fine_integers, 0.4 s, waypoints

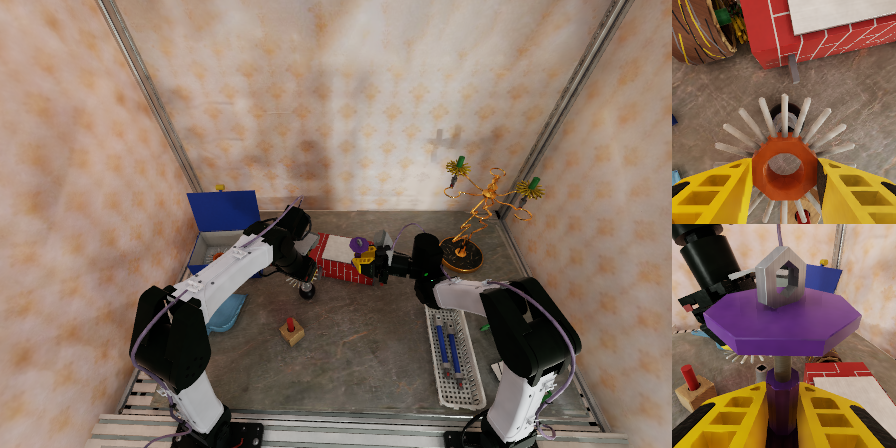R 385 -10 196, 25 97 -8, 97 -25 0, 16. L 369 147 154, 32 -14 -94, -40 -92 0, 39. Camera -86 24 823, 69 3 -72, 4 -100 -1
38465,-982,19604,-14558,-11330,-13467,1587,36910,14650,15367,29637,-6116,5325,3935

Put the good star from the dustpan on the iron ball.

38446,-990,19608,-14563,-11329,-13458,0,37939,14081,13113,29837,-6164,4660,2860
